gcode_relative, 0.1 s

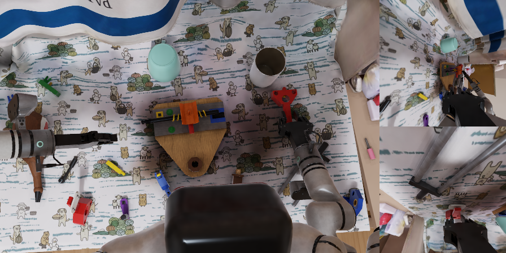R 307 -259 47, 79 0 -61, 0 100 -1, 30. L 258 211 148, 10 -79 -60, 4 -60 80, 20. Camera 109 28 964, 20 -1 -98, -7 -100 0

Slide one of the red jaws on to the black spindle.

T1 G91 G1 X1.4 Y-0.5 Z-0.5 A0.0 B0.0 C0.0 S30.5
T2 G91 G1 X0.0 Y0.0 Z0.0 A0.0 B0.0 C0.0 S19.7
